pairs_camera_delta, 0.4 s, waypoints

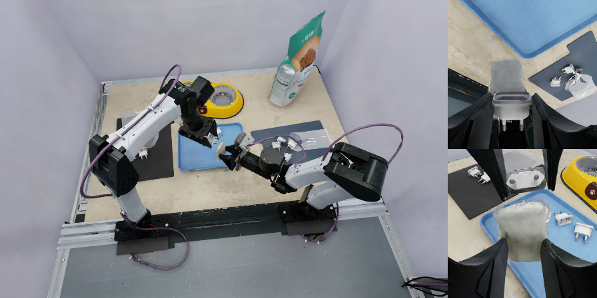R -5 12 848, -86 -43 28, 51 -76 40, 34. L -47 -34 822, 17 39 91, 47 -84 27, 38. Camera 889, -2 -49 -87

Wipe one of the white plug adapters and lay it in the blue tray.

R: position x=+0 y=+0 z=-1 rotation rx=+0.3 ry=-0.1 rz=+0.4 grip=-34 | L: position x=+1 y=+29 z=+52 rotation rx=-8.1 ry=-4.8 rz=+2.9 grip=-38
